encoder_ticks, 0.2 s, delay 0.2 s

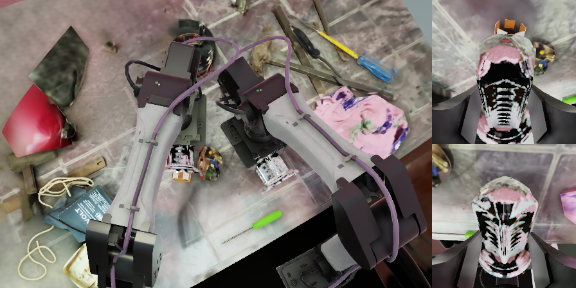R joints 6 96 65 -60 0 2, 249 -204 77, -1 0 -100, 6 -100 0, 59. L joints -40 139 132 -79 0 -11, 347 -63 88, 7 -5 -100, -47 -88 1, 54. Camera 106 -20 985, 22 -12 -97, -46 -89 0
2112,3135,2791,1363,2047,2070,59,1597,3631,3555,1152,2044,1918,54

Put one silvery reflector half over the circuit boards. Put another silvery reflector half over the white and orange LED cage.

2114,3137,2791,1367,2047,2072,44,1589,3691,3526,1183,2045,1993,41
